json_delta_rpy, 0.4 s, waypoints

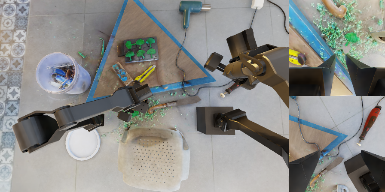R 210 -271 250, 20 -13 -97, -50 -87 1, 86. L 89 131 114, 0 1 -100, -92 40 0, 21. Camera 55 34 796, 10 5 -99, 0 -100 -5

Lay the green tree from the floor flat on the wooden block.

{"right": {"position": {"x": 0.0, "y": -0.1, "z": 0.0}, "rotation": {"roll": 0.0, "pitch": -0.1, "yaw": 0.1}}, "left": {"position": {"x": -31.4, "y": 13.8, "z": -72.1}, "rotation": {"roll": 0.3, "pitch": 0.2, "yaw": -29.8}}}
